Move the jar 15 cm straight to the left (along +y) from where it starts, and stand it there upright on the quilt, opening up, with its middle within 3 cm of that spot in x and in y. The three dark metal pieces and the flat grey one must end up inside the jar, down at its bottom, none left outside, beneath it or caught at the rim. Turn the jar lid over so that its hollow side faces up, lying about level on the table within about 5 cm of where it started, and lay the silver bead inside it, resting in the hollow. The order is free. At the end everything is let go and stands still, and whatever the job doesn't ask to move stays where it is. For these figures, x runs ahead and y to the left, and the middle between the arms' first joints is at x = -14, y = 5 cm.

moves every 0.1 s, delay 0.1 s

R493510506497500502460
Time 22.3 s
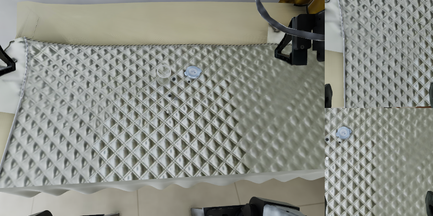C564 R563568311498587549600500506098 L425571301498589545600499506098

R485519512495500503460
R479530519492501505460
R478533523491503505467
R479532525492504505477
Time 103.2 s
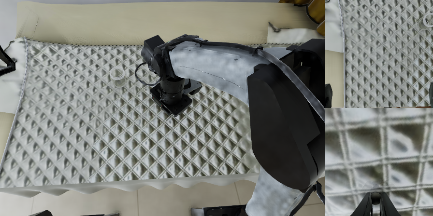C564 R507637316500600499569499427011 L425571301498589545600499506098

R522481532502487500500
R525493532500483499500
R525501533499480498500
R524507535498478497500
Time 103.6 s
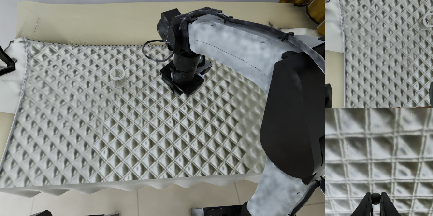C564 R515629328498600503575504434011 L425571301498589545600499506098

R523510533497477497500
R523509534497476497500
R524508534498476498500
R522508531498477498500
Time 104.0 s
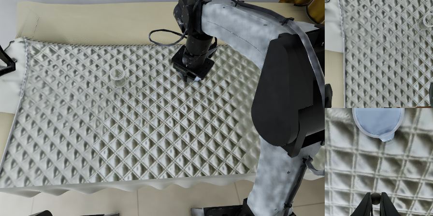C564 R523630340499600503586503448011 L425571301498589545600499506098

R520509527497479498500
R516510522497480498500
R512511518497482498500
R510511514497485498500
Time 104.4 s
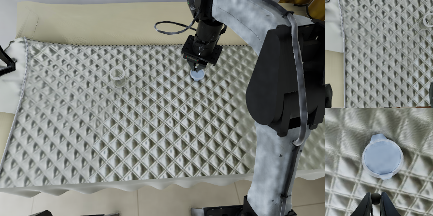C564 R529630349499600503593502463011 L425571301498589545600499506098

R508511513497488498500
R506511510497490499500
R505514507497493499500
R503517504497495499500
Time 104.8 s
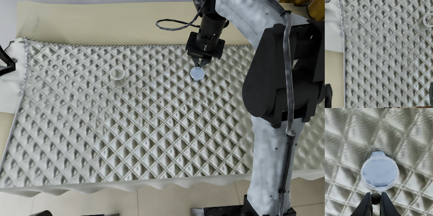C564 R531630352499600502596501471011 L425571301498589545600499506098

R502519504498496499500
R501521505499496499500
R501521506499497499500
R501521505498497499500
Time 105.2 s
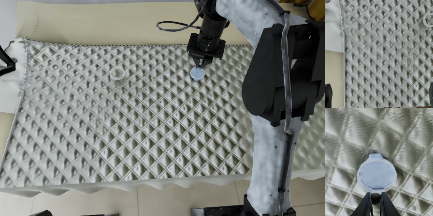C564 R532631352499600501596501473011 L425571301498589545600499506098

R501520503498498499500
R501518503
R500516504
R500516503
